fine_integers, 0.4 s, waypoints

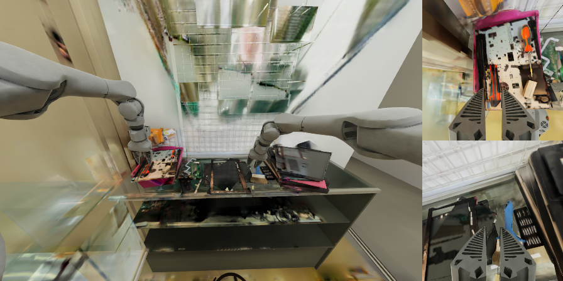R 729 -245 69, 40 4 -92, -21 -97 -13, 38. L 626 420 176, 20 18 -96, 7 -98 -17, 47. Base. Camera 52 26 572, 91 1 -41, 0 -100 -2
72923,-24512,6935,-29754,3516,-6097,3785,62589,42047,17568,-29433,-755,-3026,4661,0,0,0

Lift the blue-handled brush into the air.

73814,-29713,5615,-30983,5083,-6773,3822,62592,42053,17576,-29422,-738,-3036,4833,-5,1,3
